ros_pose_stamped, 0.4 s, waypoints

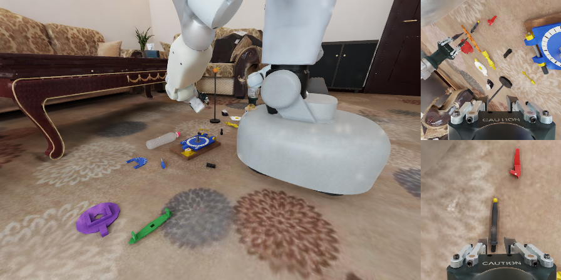R 243 -317 74, 0 1 -100, 99 15 0, 28. L 368 75 264, 20 -87 -44, 60 47 -65, 31. Camera -126 840 474, 47 -78 -41, -86 -52 0
right_pose: {position: {x: 0.2430, y: -0.3172, z: 0.0741}, orientation: {x: -0.651, y: -0.759, z: -0.004, w: 0.002}}
right_gripper: {position: 0.0284}
left_pose: {position: {x: 0.3679, y: 0.0751, z: 0.2636}, orientation: {x: 0.224, y: 0.819, z: -0.464, w: 0.251}}
left_gripper: {position: 0.0313}

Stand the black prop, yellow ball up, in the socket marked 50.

right_pose: {position: {x: 0.2442, y: -0.3248, z: 0.0721}, orientation: {x: -0.662, y: -0.749, z: 0.002, w: 0.000}}
right_gripper: {position: 0.0295}
left_pose: {position: {x: 0.3582, y: 0.0578, z: 0.2723}, orientation: {x: 0.300, y: 0.772, z: -0.457, w: 0.325}}
left_gripper: {position: 0.0321}
